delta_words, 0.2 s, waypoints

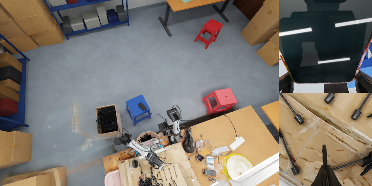R 162 1518 -39, 30 93 -23, -61 1 -79, 3. L 365 1689 281, -5 97 22, -99 -1 -17, 78. Camera 1726, 0 90 43, 100 0 0

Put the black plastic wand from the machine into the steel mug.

R left 22 up 34 near 5 tipnear 6 cw 1 tipright 7 close 3 L right 27 up 23 away 17 ccw 2 close 41
